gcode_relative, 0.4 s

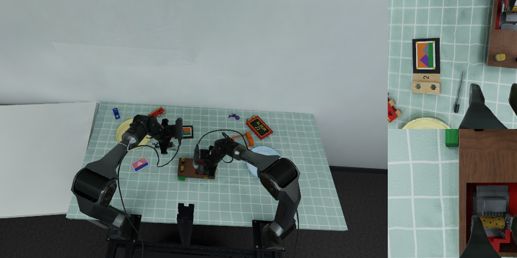R 259 -26 54, -1 27 -96, 100 -1 -1, 34. L 315 125 183, 22 -33 -92, -97 -7 -21, 36. Camera -141 30 1025, 53 1 -85, 6 -100 3

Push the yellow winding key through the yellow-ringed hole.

T1 G91 G1 X-0.1 Y0.0 Z-0.6 A0.0 B0.0 C0.0 S33.5
T2 G91 G1 X0.0 Y0.0 Z0.0 A0.0 B0.0 C0.0 S35.2
